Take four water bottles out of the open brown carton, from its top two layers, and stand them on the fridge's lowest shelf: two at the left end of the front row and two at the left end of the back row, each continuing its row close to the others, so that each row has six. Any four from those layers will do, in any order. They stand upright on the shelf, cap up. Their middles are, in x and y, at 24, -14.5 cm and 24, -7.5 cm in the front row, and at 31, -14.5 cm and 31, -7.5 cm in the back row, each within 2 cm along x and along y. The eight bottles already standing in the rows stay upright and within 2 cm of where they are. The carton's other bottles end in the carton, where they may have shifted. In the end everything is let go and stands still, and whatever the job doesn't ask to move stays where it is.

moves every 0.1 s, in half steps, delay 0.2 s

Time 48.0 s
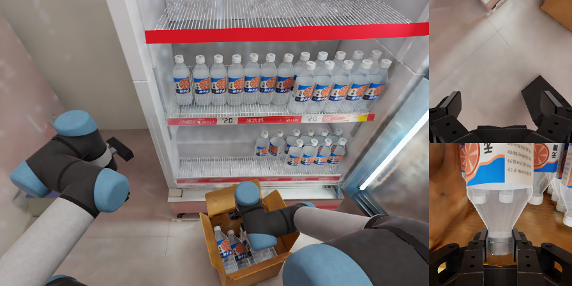C548 R527724354507597521407514467023 L419659345500600498577499436085

R497496499
R497496499
hold
hold
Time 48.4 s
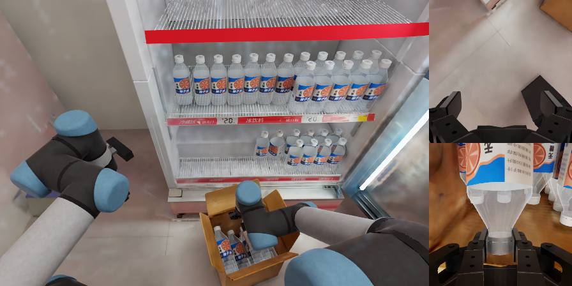C548 R526723354506598521406512467023 L419659345500600498577499436085

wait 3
R497498504
R493488508494500501490
R486474516487500500490
R479456520479500502490
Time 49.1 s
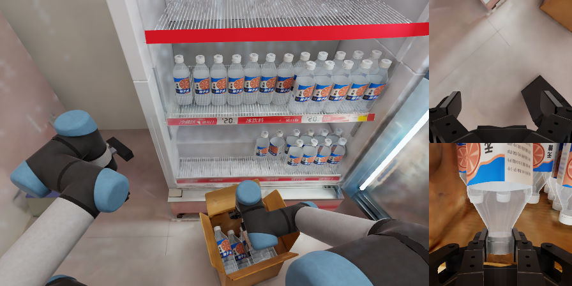C548 R526722354505598521406512468023 L419659345500600498577499436085

R472436524471500502490
R468416521466500504490
R470400516463502504490
R472394508466502504490
